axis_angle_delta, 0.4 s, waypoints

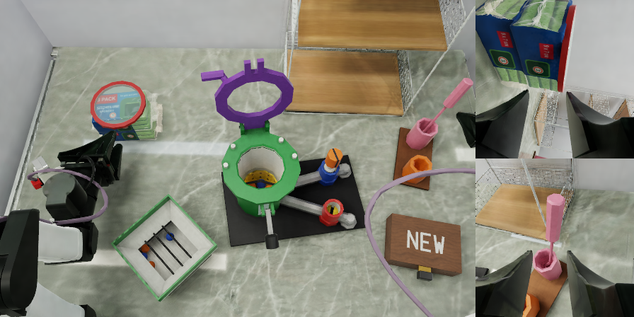R 447 -434 178, 93 33 -14, 31 -93 -17, 40. L 397 313 102, 98 7 -20, 20 2 98, 42. Camera 6 -4 869, 43 5 -90, 5 -100 -3

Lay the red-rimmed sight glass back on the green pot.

right gripper: 4.0
left position: 0.5 0.0 1.0; rotation: 0.23 -0.97 0.12 2.3; gripper: 4.2
